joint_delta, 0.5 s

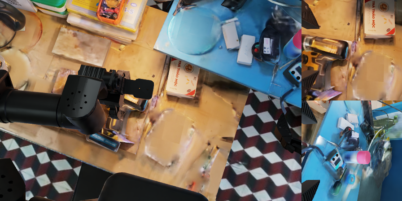R joints 28 -11 -34 -156 -5 67 42, 382 -336 296, 80 22 -56, 29 -96 3, 108. L joints -45 49 -75 -136 -28 86 -74, 324 141 154, 11 -9 -99, -99 -7 -10, 85. Camera 157 12 1169, 17 4 -98, 25 -97 0

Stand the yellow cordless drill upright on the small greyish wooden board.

L444444429558447494434499
